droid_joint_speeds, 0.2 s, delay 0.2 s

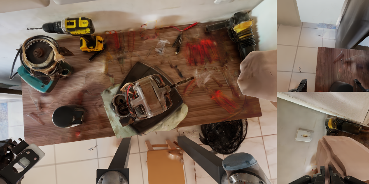R joints 29 -127 130 -98 -37 182, 425 -352 343, 72 35 -59, -50 -33 -80, 9. L joints 84 -130 122 -82 -64 75, 240 530 311, 5 42 -90, 98 14 12, 87. Camera 389 170 745, 10 -1 -99, -3 -100 0

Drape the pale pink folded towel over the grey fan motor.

[0.44, 0.07, -0.02, -1.16, 0.04, 1.30, 1.00, 0.00, 0.00, 0.00, 0.00, 0.00, 0.00, 0.00]
